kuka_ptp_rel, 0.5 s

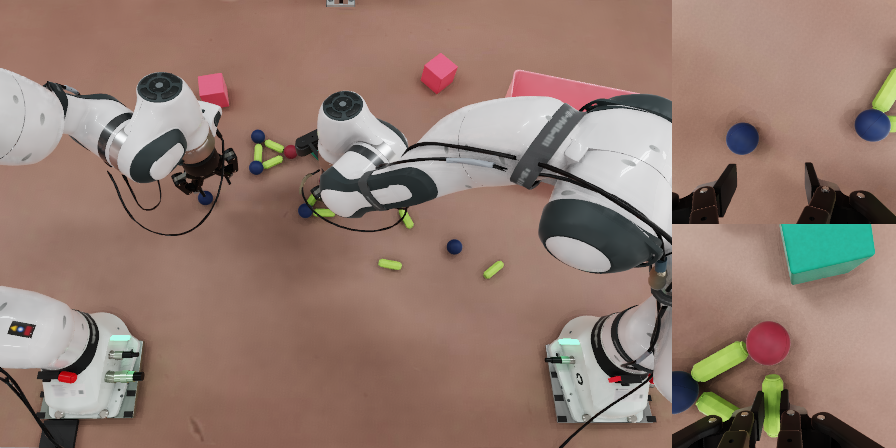R joints 61 38 -5 -105 10 143 19, 351 12 23, -3 2 -100, 52 -85 -3, 17. L joints -10 4 -23 -151 2 154 -64, 354 293 75, -1 0 -100, 49 -87 0, 60. Camera -107 9 1032, 36 1 -93, 1 -100 0

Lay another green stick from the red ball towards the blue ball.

R: PTP_REL {A1 0.00, A2 0.49, A3 0.01, A4 0.42, A5 0.03, A6 0.10, A7 0.06}
R: GRIP(0.4)
L: PTP_REL {A1 0.84, A2 0.20, A3 1.23, A4 -1.41, A5 0.65, A6 1.79, A7 -6.34}
L: GRIP(59.8)
